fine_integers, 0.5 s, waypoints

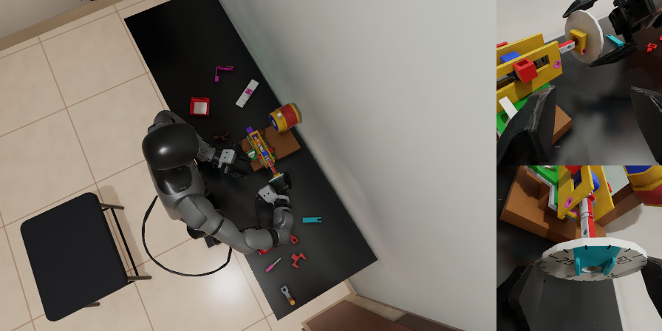R 311 -113 93, 37 87 -32, 71 -4 71, 76. L 219 -32 107, 70 -67 -25, -69 -72 0, 60. Camera 87 -322 1257, 12 25 -96, 90 -44 0
31086,-11270,9345,-12855,-20339,-17039,7572,21865,-3226,10730,20225,-8123,15602,5978

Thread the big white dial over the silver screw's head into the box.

31061,-10886,9268,-12667,-20745,-17049,3521,21949,-3234,10730,20201,-8134,15611,6012
